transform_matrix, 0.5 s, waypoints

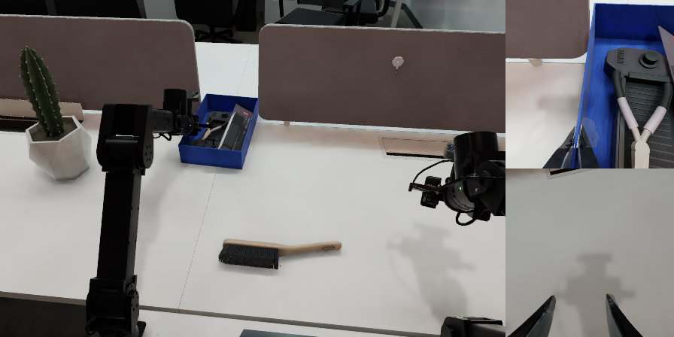R 272 -316 168, 61 -16 -78, -25 -97 0, 49. L 643 323 58, 80 3 -60, 2 -100 -2, 4. Camera -276 26 698, 75 8 -65, 11 -99 0
right matrix: 0.750 -0.253 0.611 0.272 -0.197 -0.968 -0.158 -0.316 0.631 -0.001 -0.776 0.168; gripper: 0.049
left matrix: 0.600 0.021 0.800 0.643 -0.001 -1.000 0.027 0.323 0.800 -0.017 -0.599 0.058; gripper: 0.004

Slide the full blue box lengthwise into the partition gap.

right matrix: 0.751 -0.253 0.610 0.272 -0.197 -0.967 -0.159 -0.316 0.630 -0.001 -0.776 0.169; gripper: 0.050
left matrix: 0.591 0.044 0.805 0.652 0.025 -0.999 0.035 0.307 0.806 0.000 -0.592 0.058; gripper: 0.000
